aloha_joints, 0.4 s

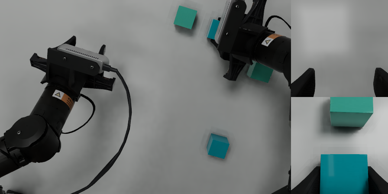R joints 12 109 -126 27 67 -86, 482 -120 392, 54 55 -64, 79 -6 61, 40. L joints -47 76 -69 69 49 -72, 368 143 406, 95 -2 -32, -4 -100 -7, 58. Camera 118 -44 930, 32 8 -95, 24 -97 0
[-0.824, 1.327, -1.208, 1.213, 0.863, -1.259, 0.58, 0.206, 1.901, -2.196, 0.468, 1.164, -1.503, 0.40]

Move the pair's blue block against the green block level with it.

[-0.824, 1.327, -1.208, 1.213, 0.863, -1.259, 0.58, 0.275, 1.924, -2.308, 0.386, 1.183, -1.415, 0.00]
